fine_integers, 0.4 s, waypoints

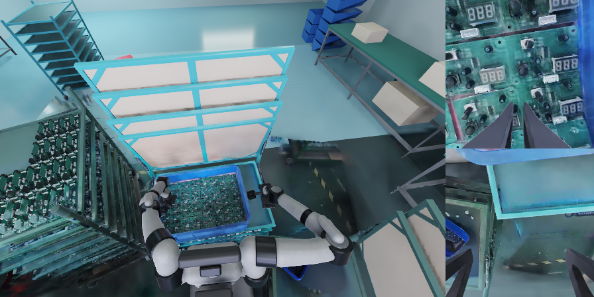R 314 -298 212, 3 -2 -100, 100 0 3, 89. L 384 300 23, -30 4 -95, 10 99 1, 9. Camera -76 -41 1218, 61 -3 -79, -8 -100 -2
31413,-29788,21216,22016,21902,119,8932,38430,29955,2251,-1417,-28337,-300,941

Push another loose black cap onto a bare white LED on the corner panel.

31410,-29787,21212,22016,21897,111,8930,38538,29483,1225,-1410,-28405,-130,1112
